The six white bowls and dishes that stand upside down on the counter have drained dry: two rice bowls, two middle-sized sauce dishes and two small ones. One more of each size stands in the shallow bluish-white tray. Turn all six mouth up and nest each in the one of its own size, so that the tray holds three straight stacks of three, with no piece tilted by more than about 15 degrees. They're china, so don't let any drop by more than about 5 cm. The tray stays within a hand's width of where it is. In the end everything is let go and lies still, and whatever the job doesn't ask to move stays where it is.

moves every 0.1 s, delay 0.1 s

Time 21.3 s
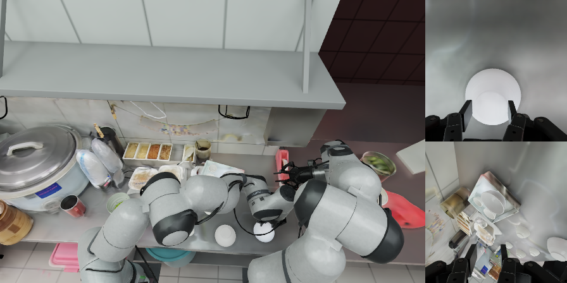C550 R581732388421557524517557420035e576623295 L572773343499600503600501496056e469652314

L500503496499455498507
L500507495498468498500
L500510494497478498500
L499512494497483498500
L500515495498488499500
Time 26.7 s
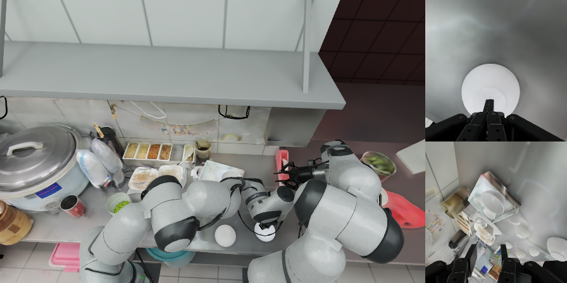C550 R581732388421557524517557420035e576623295 L573775342502600501587497550002e470652311

L500501500501547501540
L501500501501560501540
L500500502501569501540
L499499503501572501540
L499499503501568501540
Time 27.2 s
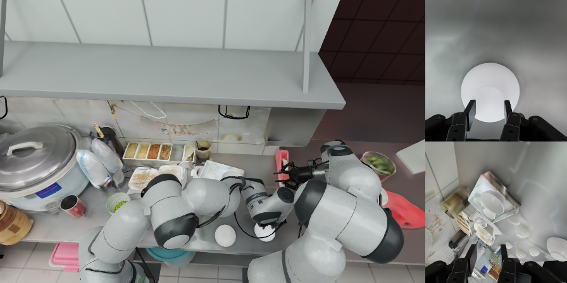C550 R581732388421557524517557420035e576623295 L573775342503600501600497492047e470653313

L499499502501562502537
L498508501501548502527
L497516501500535503517
L497520501499524504507
L499516501499516503500
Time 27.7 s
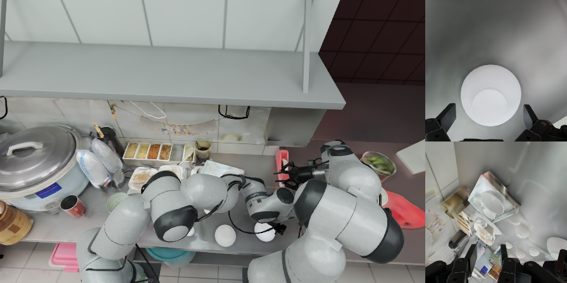C550 R581732388421557524517557420035e576623295 L572778342502600501576499435089e469654318

L502513502499511502500
L504510504500508501500
L504508504500506501500
L505508505500505500500
L505508504500505500500
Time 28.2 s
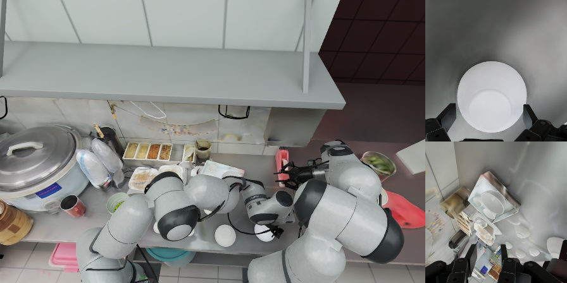C550 R581732388421557524517557420035e576623295 L571783341500600500570500429088e471657319

L506508505500504500500
L506506505500504500500
L506505505500504499500
L506504505500504499500
L506502505501504499500
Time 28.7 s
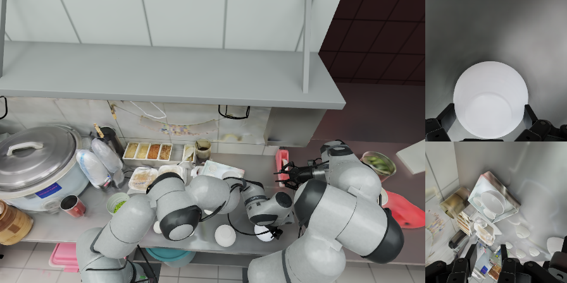C550 R581732388421557524517557420035e576623295 L571786341499600499570500428089e471659319

L505502505501503500500
L505502505500503500500
L505502505500503500500
L505502505500503500500
L504502504
L502502502500502500484
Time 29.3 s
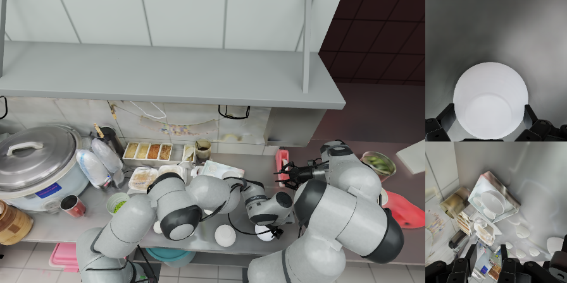C550 R581732388421557524517557420035e576623295 L572786342500600500569500427089e472659320

L500502501500501501484
L498502500500501501484
L498502499
L497502499
L497502498
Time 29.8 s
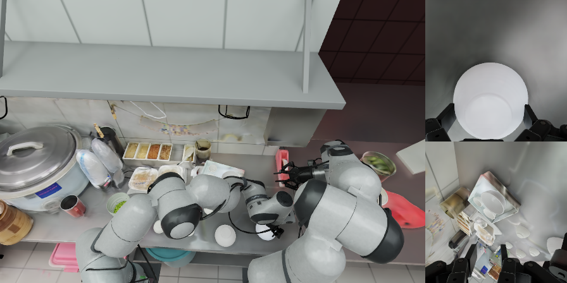C550 R581732388421557524517557420035e576623295 L573786342501600500567500426088e472660321

L497502498
L497502498
L497502498
L497502498
L497502498
L497502498
L497502498
L497502498
L497502498
L497502498
L497502498
L497500498
L497499498
L497497498
L497495498
L497492498
L497489498
L497485499
L498481499
L498476499
L498472499
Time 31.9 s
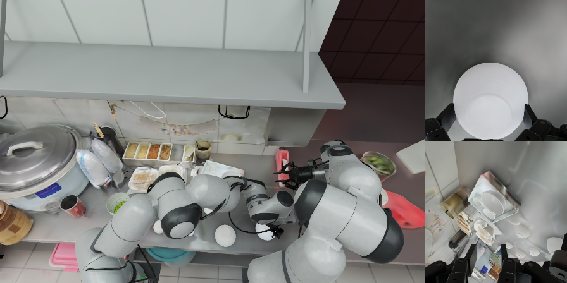C550 R581732388421557524517557420035e576623295 L573786342500600500567500426088e472660321

L497474499
L496477499
L496481498
L495484497
L495486497
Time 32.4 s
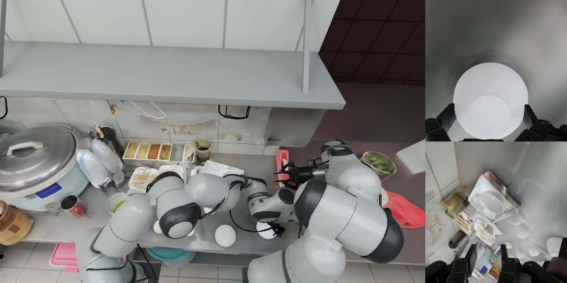C550 R581732388421557524517557420035e576623295 L574782343500600500567500426088e471659321

L495490496
L495495496
L496499496
L498502498
L500503500
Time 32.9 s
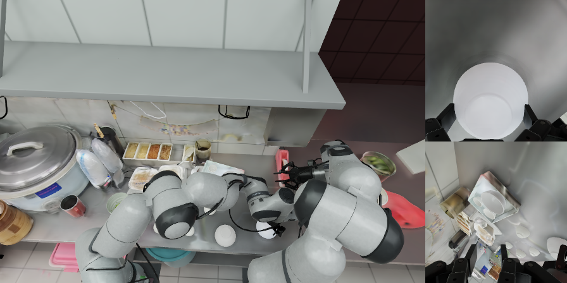C550 R581732388421557524517557420035e576623295 L572778342500600500567500426088e469656320

L502502502
L503501502
L503501503
L503501503
L503501503
L503501502
L503501501
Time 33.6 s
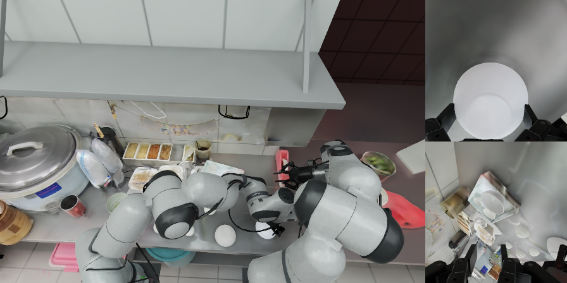C550 R581732388421557524517557420035e576623295 L572779342499600500567501426088e469656320

L503501500
L503501500
L502501499
L502501499
L502501499
L502501500
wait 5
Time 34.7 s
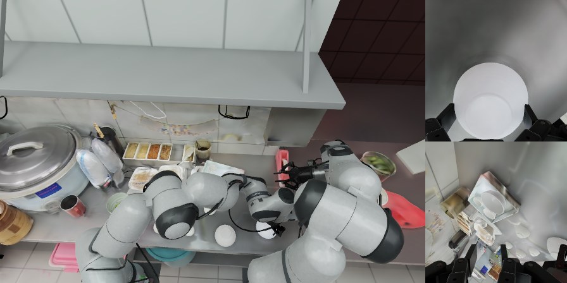C550 R581732388421557524517557420035e576623295 L572779342500600500567500426088e469656319

hold
hold
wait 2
R498500500500500501500 L493493500498499499490
R496501501499501503500 L487486501497498498490
R492502501498502505500 L476475503496497496490
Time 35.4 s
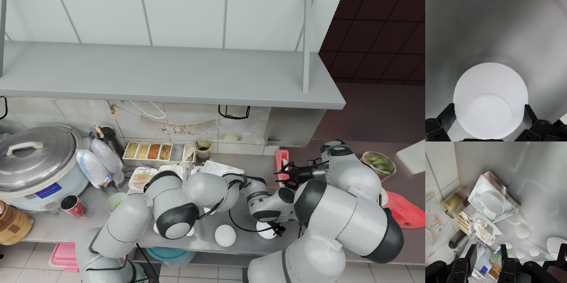C550 R581732388421557524517557420035e575623295 L573779342500600499568499426088e469656320

R489503502497503507500 L466465504495496495490
R488504503497503508500 L461463502495496495490
R487505503496504510500 L456460500494495494490
R487506503495504510500 L454459498494495493490
R486507503495505511500 L452459497493495493490
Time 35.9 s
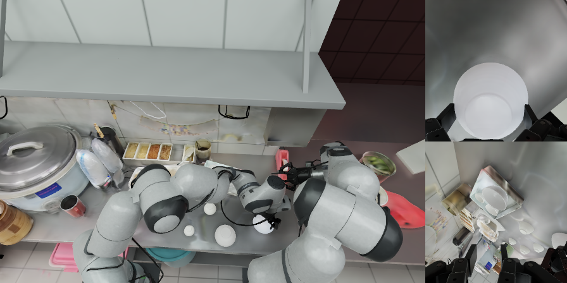C550 R578732388418552524512557419035e575623296 L566769346507599492572490431088e461648321

R490507503495504509500 L459469496496496495490
R489506502495504509500 L458470499496496494490
R487506501495504510500 L458471499495495493490
R485506500494505512500 L455468501493494491490
R488505500495505510500 L460475501496496493490
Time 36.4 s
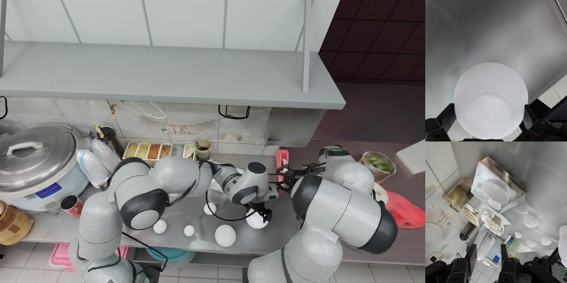C550 R573734387414545525505555417035e575624300 L556758348517597483574476437088e448637319

R486506498494505511500 L458475505496495492490
R484506496494505512500 L457475506494494490490
R483505495494505512500 L460477506494494490490
R480507492493505513500 L456477512494492488490
R477507489492506515500 L454478515493491487490
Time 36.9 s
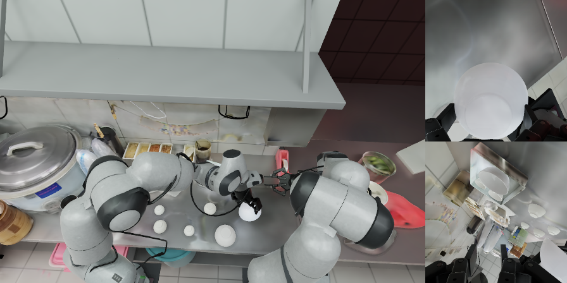C550 R567735385411537526496551414035e576625303 L546748353532591474574459447088e437630315

R482506492493505512500 L462484509495493490490
R480506489493505513500 L462487510494493489490
R478505488493505514500 L463488509492492487490
R474504485492506515500 L464489511491491483490
R471505483492506516500 L463490514491490482490
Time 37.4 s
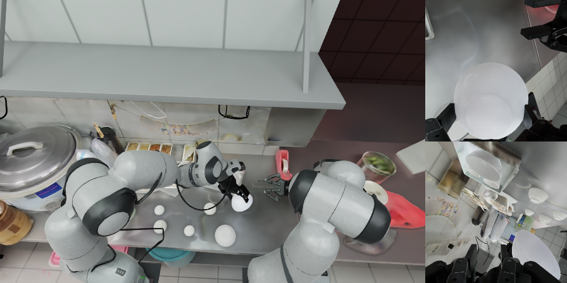C550 R559737379407525527486544411035e576625305 L536742361552580470570440461088e429626311

R470504483492506516500 L464492514491489481490
R470504483492505515500 L467493513491489481490
R471503485493505514500 L470494510492488480490
R471503486493505514500 L473495508493488480490
R471502487493505514500 L475496506493488480490
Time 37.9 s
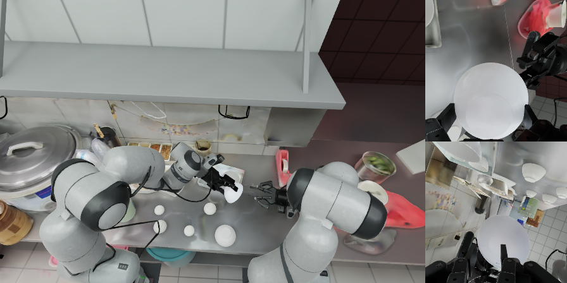C550 R547738372405511528477533409035e575626307 L527738370576559473555419478088e424625312

R471502488493505513500 L476496504493488480490
R471501489493505512500 L478496503493487480490
R471501491494505512500 L480497502493487479490
R480501495496504509500 L485500497495491485490
R481501497496504508500 L486501496495492486490
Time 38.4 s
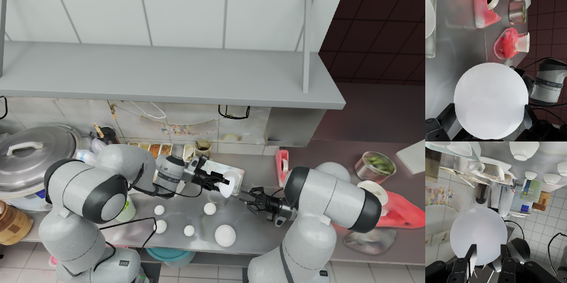C550 R535738366405500531470522407035e574627310 L521736376593534484534406492088e421626314

R483502498496504507500 L488500495495492487490
R483502498496504507500 L489499495495492487490
R487502499497503505500 L490500493496495491490
R488503500497503505500 L490500492496496492490
R490503501497503504500 L492500492497496493490
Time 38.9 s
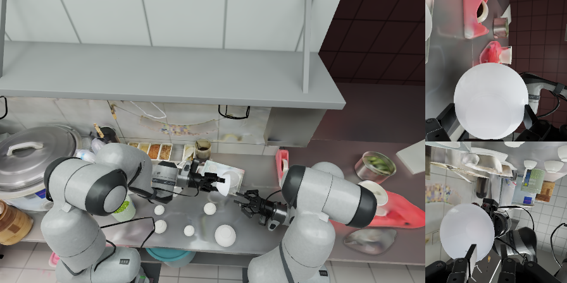C550 R529737364406494533467516407035e573628312 L518735378598520493519402498088e419627318

R490503502497503504500 L492499492497496492490
R490503501497503504500 L492500491496496493490
R490503501497502504500 L491500491496497493490
R490503501497502504500 L491500492496497493490
R492503502498502503500 L492501491496497494490
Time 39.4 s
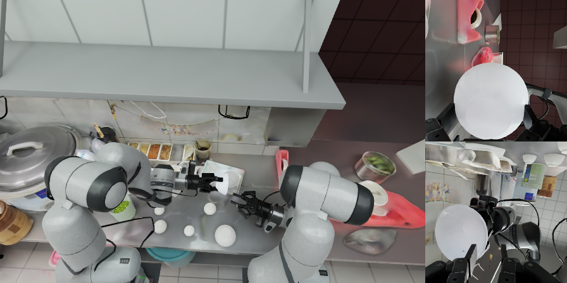C550 R526737362406491534465513407035e573628314 L517734379599511499511401500088e418628320

R495503503498502502500 L494501491497498496490
R497504503498502502500 L495501489497500497490
R499503504499503501500 L496501489497501498490
R499504504499503501500 L496500489497501498490
R499504504 L496501489
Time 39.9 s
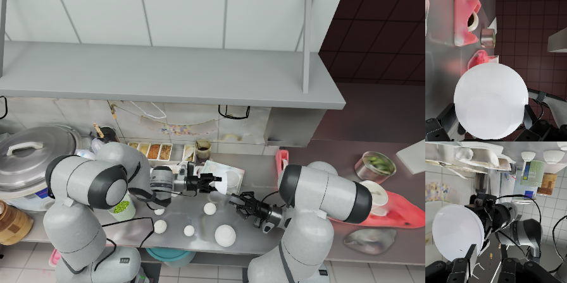C550 R524737362407490534465512407035e572629314 L516734379600507501507400501088e418629322

R499503503 L496501490
R500503502 L497501492
R501502501 L499500495
L501499497
R502500501 L501499498
